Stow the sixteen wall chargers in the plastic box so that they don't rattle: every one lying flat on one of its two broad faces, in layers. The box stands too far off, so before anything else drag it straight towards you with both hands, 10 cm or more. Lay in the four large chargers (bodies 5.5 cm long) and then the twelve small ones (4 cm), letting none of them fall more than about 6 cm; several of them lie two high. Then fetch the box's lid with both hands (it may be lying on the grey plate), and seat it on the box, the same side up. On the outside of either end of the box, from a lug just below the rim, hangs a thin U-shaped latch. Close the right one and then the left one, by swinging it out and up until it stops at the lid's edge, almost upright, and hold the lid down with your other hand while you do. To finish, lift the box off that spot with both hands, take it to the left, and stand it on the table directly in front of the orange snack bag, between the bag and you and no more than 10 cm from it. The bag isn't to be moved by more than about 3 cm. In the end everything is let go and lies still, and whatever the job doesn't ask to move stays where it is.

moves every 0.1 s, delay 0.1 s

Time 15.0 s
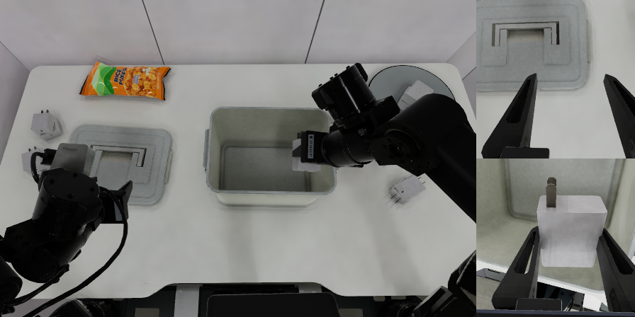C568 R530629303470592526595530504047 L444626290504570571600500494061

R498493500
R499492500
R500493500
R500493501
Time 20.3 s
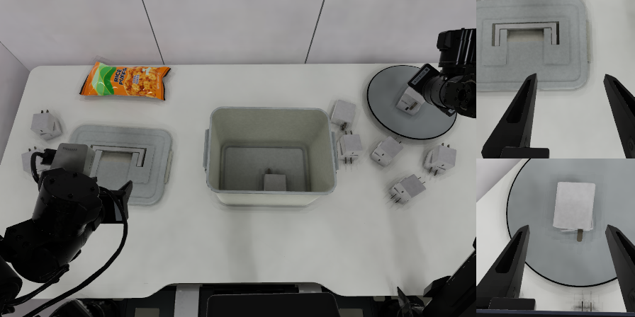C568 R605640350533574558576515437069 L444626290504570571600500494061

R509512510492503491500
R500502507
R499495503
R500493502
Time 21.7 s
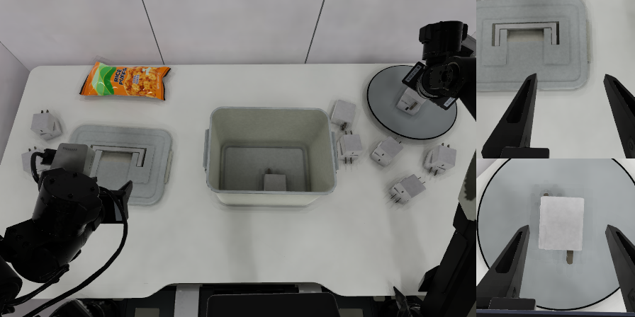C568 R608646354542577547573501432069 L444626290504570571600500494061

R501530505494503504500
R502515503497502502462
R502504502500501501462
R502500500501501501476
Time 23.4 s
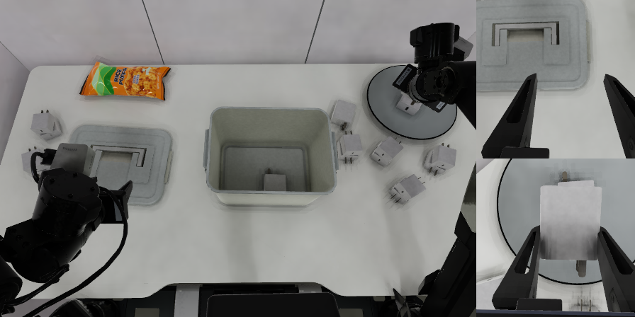C568 R598640350537576554580504440047 L444626290504570571600500494061

R442467468504485496490
R439471467503485496490
R437477466501485496490
R436481466500485497490
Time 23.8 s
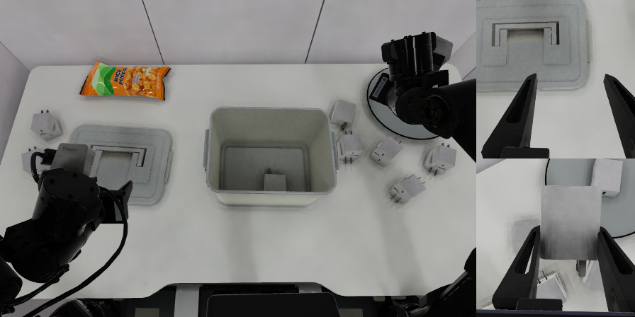C568 R577627337529570565590502457047 L444626290504570571600500494061

R434487468499485497490
R432490469499486498490
R431498471497486499490
R430507473496486498490
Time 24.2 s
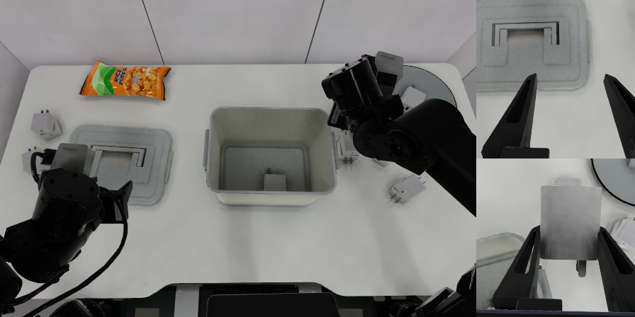C568 R552622324520571568596499473047 L444626290504570571600500494061

R432520477494487498490
R433529480493488499490
R440540486492490500490
R445548490491491501490
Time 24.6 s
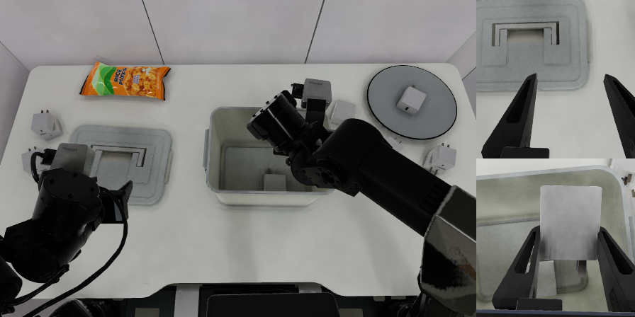C568 R527630315510576564599496489047 L444626290504570571600500494061

R458551496491493501490
R468550500492495502490
R480545503493498502490
R489541504493499501490
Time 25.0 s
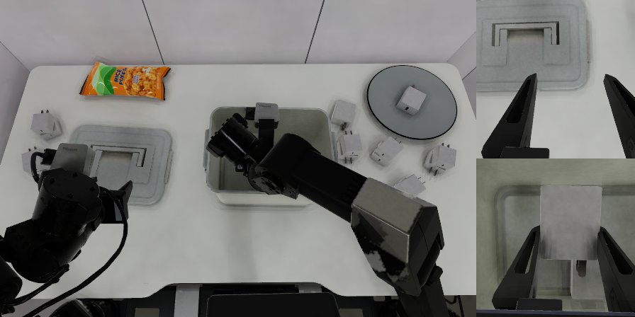C568 R511648314502583556600499498047 L444626290504570571600500494061

R495533504495499500490
R500526504496500500490
R502515502497500500514
R502506500499500499511
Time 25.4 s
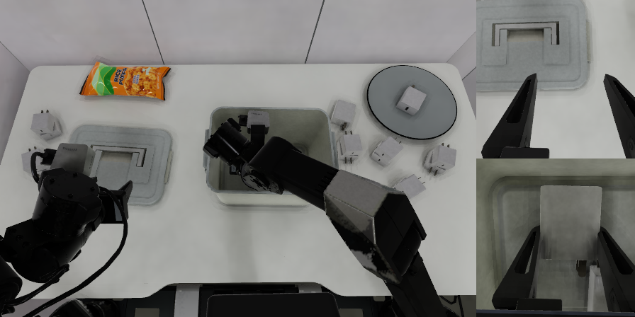C568 R508660315500586550600501498048 L444626290504570571600500494061

R501502499500499499507
R501502498
R501502498
R501502498
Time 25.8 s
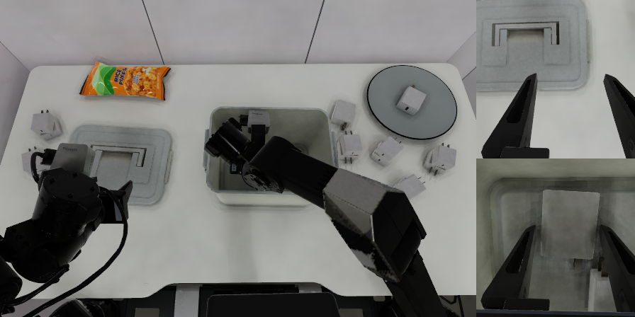C568 R508660316499586550600502498057 L444626290504570571600500494061

R501502498
R501502499
hold
hold
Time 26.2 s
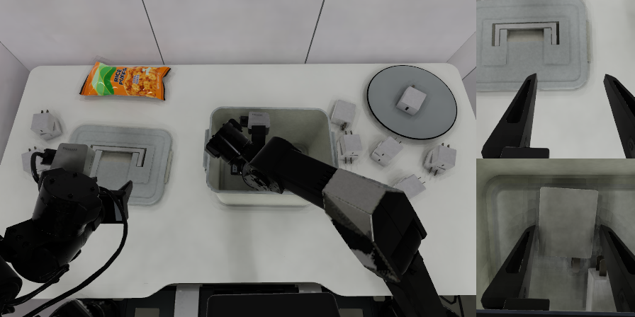C568 R509661315500587550600501498057 L444626290504570571600500494061

hold
R501484497503499499500
R503470495506497498500
R512451496509497498500
R519439499511498500500
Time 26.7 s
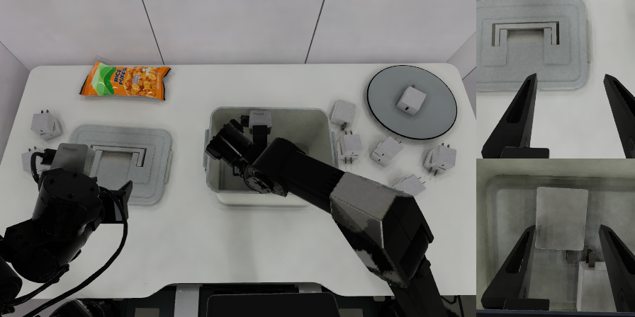C568 R511655314502584554600497501057 L444626290504570571600500494061

R530437506510501502500
R539440513509503503500
R550452522507506504500
R554461526505508505500
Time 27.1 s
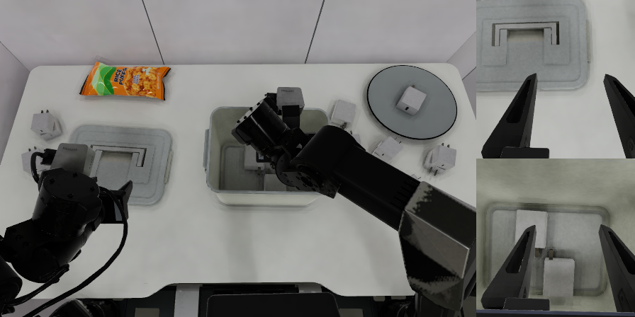C568 R523633317501577564600498501057 L444626290504570571600500494061

R559479531501511507511
R561494535498512508511
R560513536496513507507
R558527534493514506500
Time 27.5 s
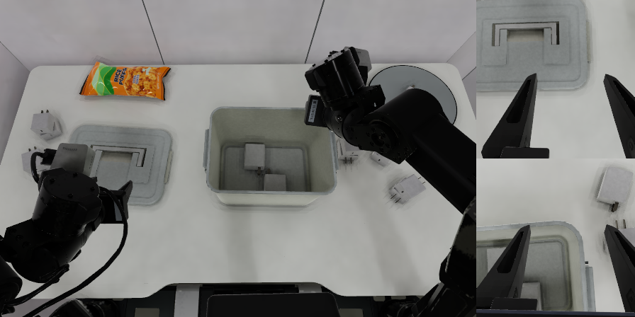C568 R544625330502577564599508488067 L444626290504570571600500494061

R549540529490512505500
R542547528490511505500
R531546522490508504500
R524544517491507503500
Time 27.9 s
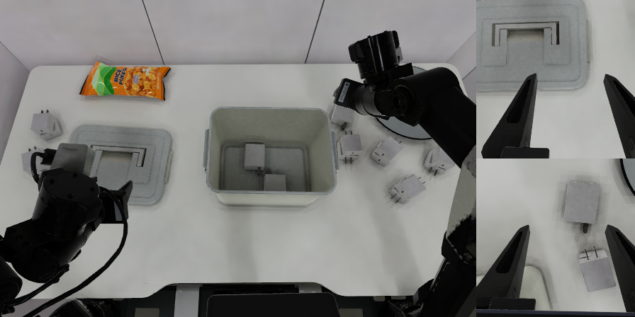C568 R561639341504584554595513472068 L444626290504570571600500494061

R514536512493505502500
R507531509494504502500
R503518505496503501500
R502507503
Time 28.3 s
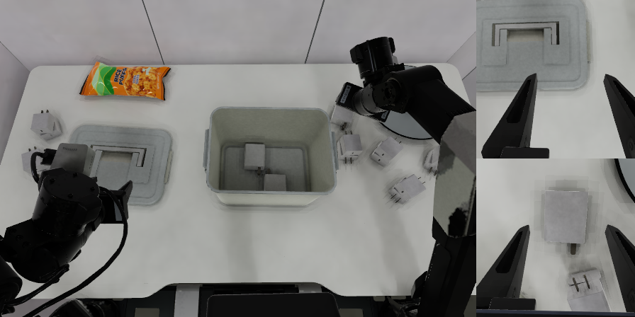C568 R566653346505589545593512466068 L444626290504570571600500494061

R500499502
R500497502
R500497502
R500497501
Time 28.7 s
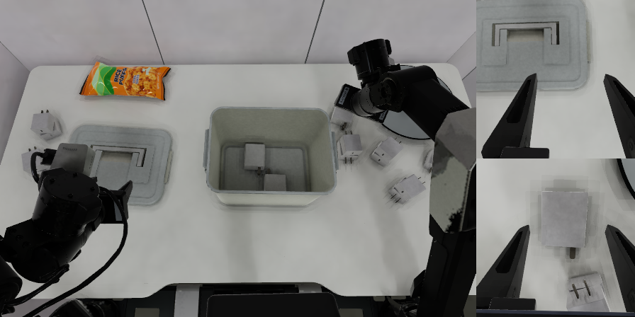C568 R566654346505589544593512465068 L444626290504570571600500494061

hold
hold
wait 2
R501508505
R501517509499500501500
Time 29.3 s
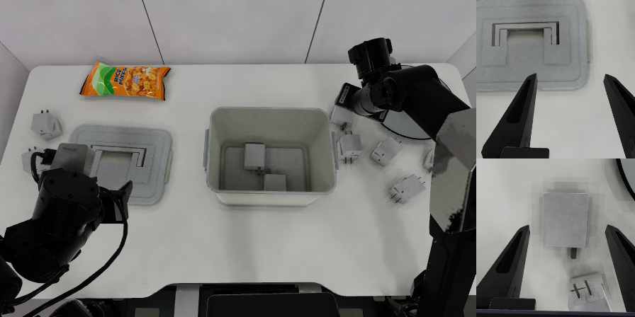C568 R566654346505589545593512465068 L444626290504570571600500494061

R502523511
R502526511498501500500
R501521508
R501517506
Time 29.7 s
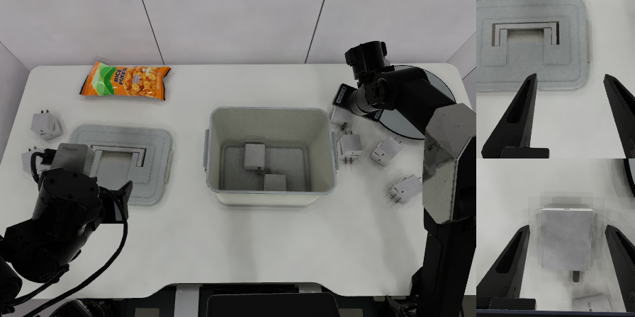C568 R567661350505590544592513464068 L444626290504570571600500494061

R501510503499500500463
R501506499498500500463
R500505499498499500477
R500504499499499500484
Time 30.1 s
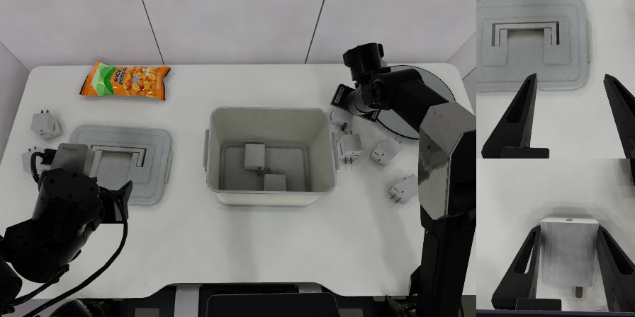C568 R567663352505590544592513463048 L444626290504570571600500494061

R500504499499500500484
R500504499499500500484
R500503499
R500503499
R500503499
R500503499
R500503499
R500502499
R500502499
R500502499
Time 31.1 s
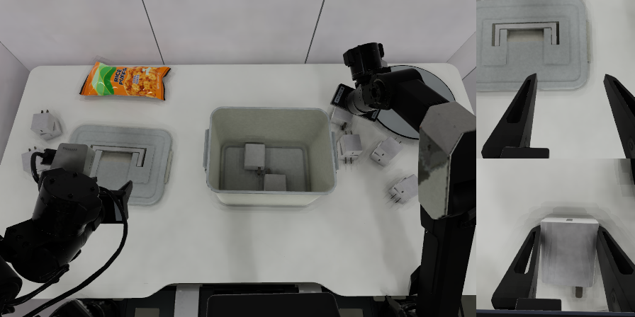C568 R567663352505589545592514463048 L444626290504570571600500494061

R500502499
R500502499
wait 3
R499487496501501502490
R498472493503502504490
R493449490507503506490
R489428492512503508490
R480416492515502509490
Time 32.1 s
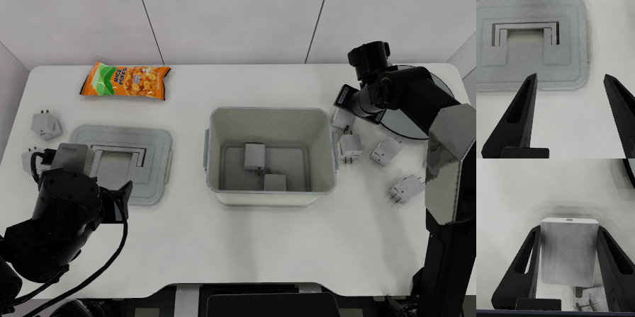C568 R566657347501590543590518460048 L444626290504570571600500494061

R474415491516502510490
R463424484516499509490
R457432478515496508490
R449451467512492505490
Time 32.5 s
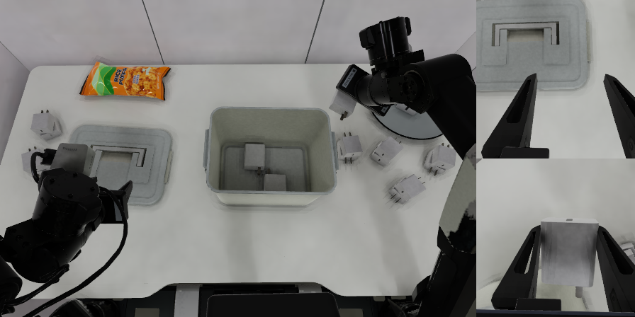C568 R556632341492583555586534462048 L444626290504570571600500494061

R446466461511490503490
R444488455506487500490
R446503454502487497490
R448515458500487496490
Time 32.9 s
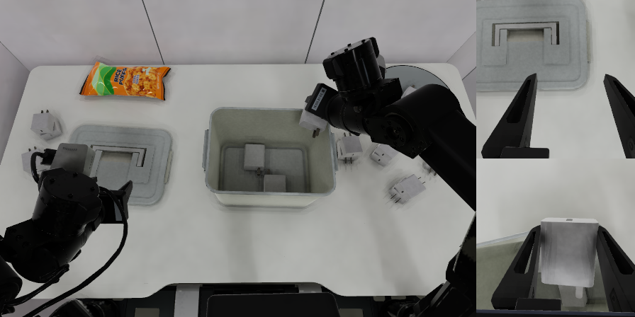C568 R536626326483579559590537477048 L444626290504570571600500494061

R447520461498486495490
R450526466496486494490
R450531471495485493490
R458535479494487492490
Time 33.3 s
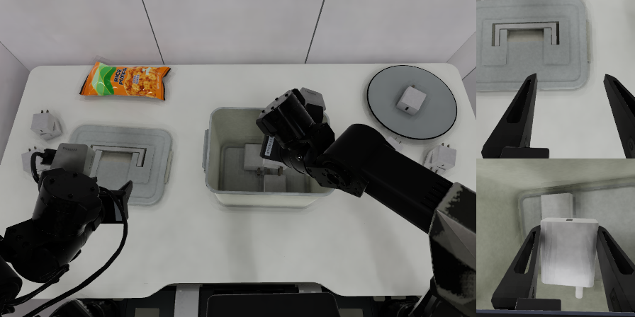C568 R517638311481584550596527492048 L444626290504570571600500494061

R463534486494488492490
R472527495495491494490
R478522500495493496490
R486514503497494497490
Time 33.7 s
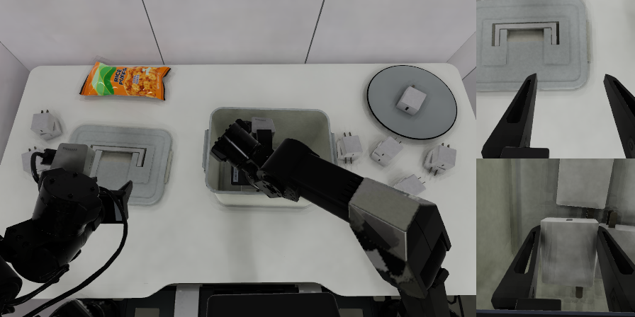C568 R506656305487592536599512504048 L444626290504570571600500494061

R490509505499496498490
R493500504501498500514
R494492504502499502510
R495491503502499503506
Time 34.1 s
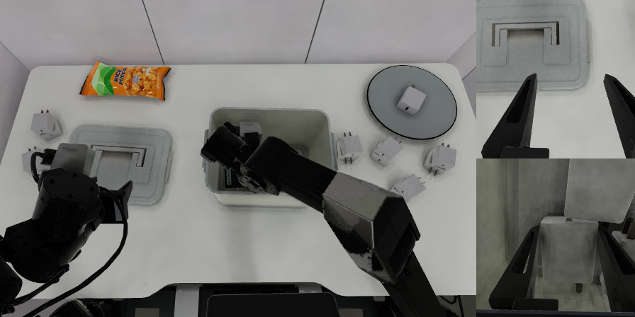C568 R503662305491595531599507508054 L444626290504570571600500494061

R496490504503499503500
R496490503503500503500
R496490503503500503500
R498492502
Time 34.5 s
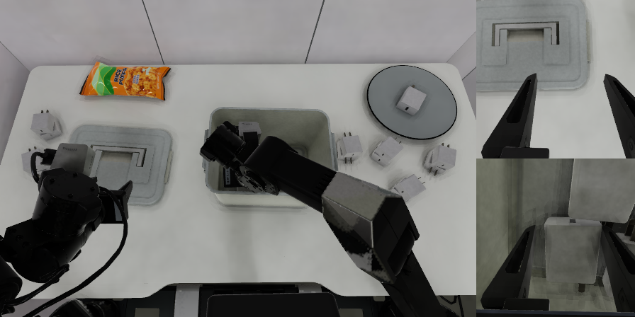C568 R503661305489594532599508508057 L444626290504570571600500494061

R499495501
R499497501
hold
hold
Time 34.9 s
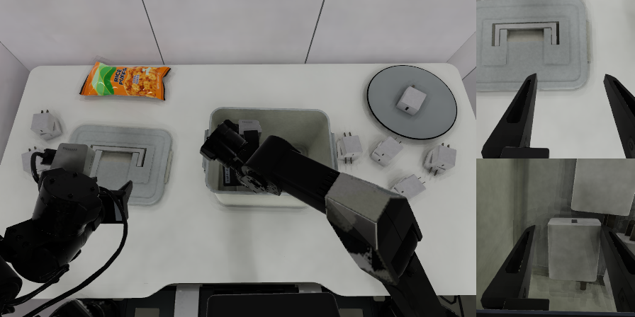C568 R502660306488594533599510509057 L444626290504570571600500494061

R503483499503500501500
R507466498506499501500
R519447504510501503500
R528438510512504504500
R544442518512508504500
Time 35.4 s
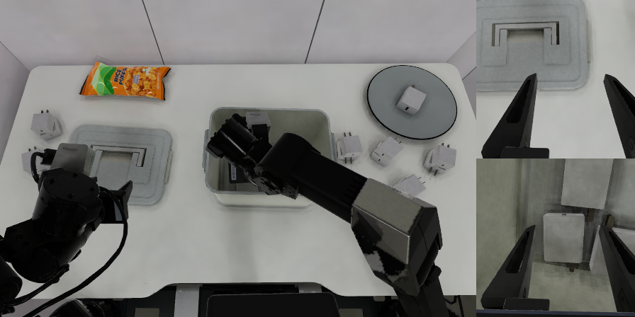C568 R507647306487590541599510509057 L444626290504570571600500494061

R552449524511509503500
R561460528509511502500
R564468529508513502500
R568477529506515501500
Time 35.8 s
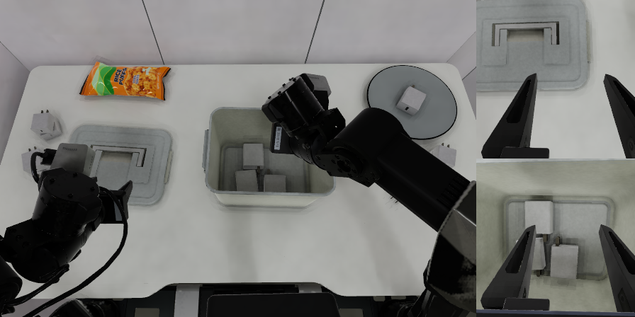C568 R527627316489582556599515498057 L444626290504570571600500494061

R569483529505516501500
R571493529504517501508
R573500528503517500508
R573510526501517499509
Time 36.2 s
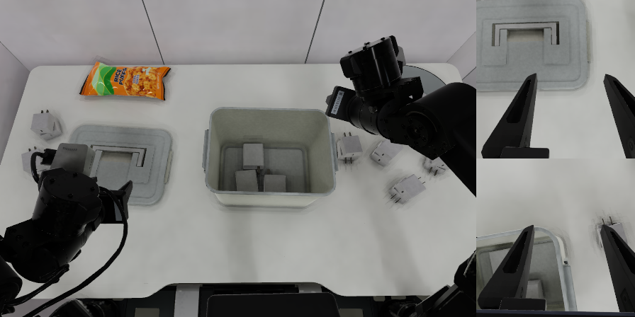C568 R553621329500578563596517478062 L444626290504570571600500494061

R572516526500518499505
R570525525498518498500
R568532525497518498500
R562540523495517497500
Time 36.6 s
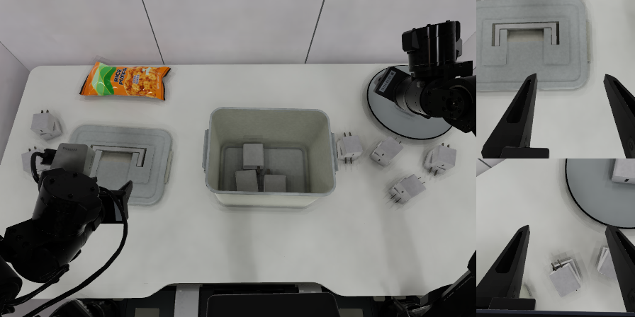C568 R580627340516577562589517457068 L444626290504570571600500494061

R558543521494517496500
R546543517493515496500
R537541515493513496500
R525533513494510497500
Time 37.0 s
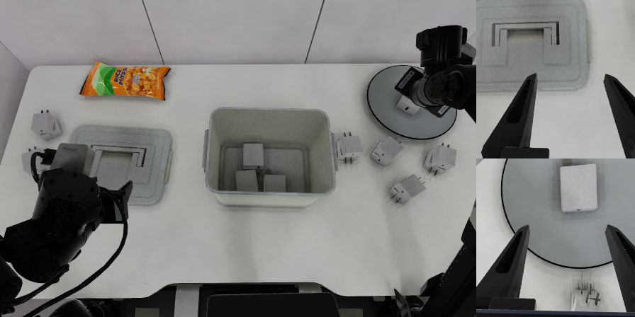C568 R600643348533580550578507438068 L444626290504570571600500494061

R517529510494508497500
R509516506496504498500
R503506503
R501498501
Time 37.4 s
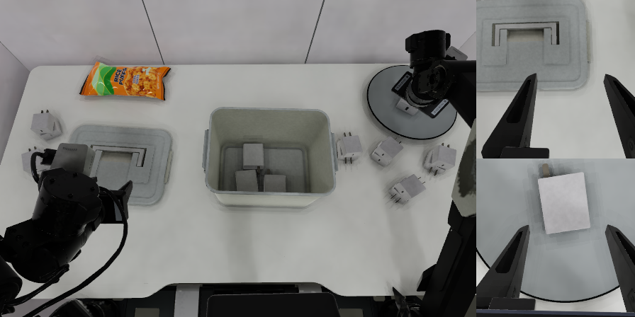C568 R605653351540582542573500431068 L444626290504570571600500494061

R501497501
R501497501
R501497501
hold
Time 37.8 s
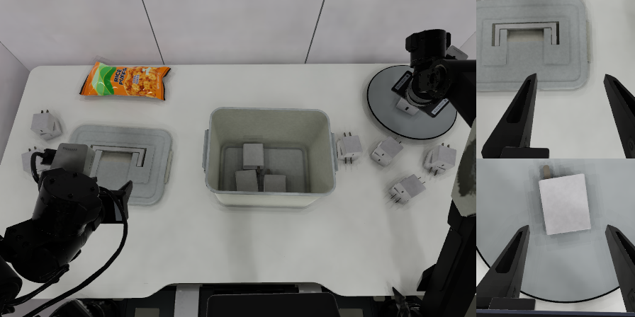C568 R605652352540582542573500431068 L444626290504570571600500494061

hold
hold
R504508503499496501500
R507517506496492502500
R509523506494491503500
